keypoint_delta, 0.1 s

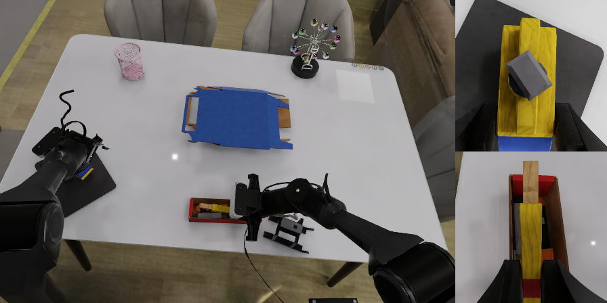R 80 748 268, -61 78 13, 5 -12 99, 13. L -343 767 388, -35 90 26, 53 -4 85, 40. Camera 814, 8 86 51, 100 -9 0

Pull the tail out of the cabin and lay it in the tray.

R499504499501498510499502483 L499504499479502464521498532
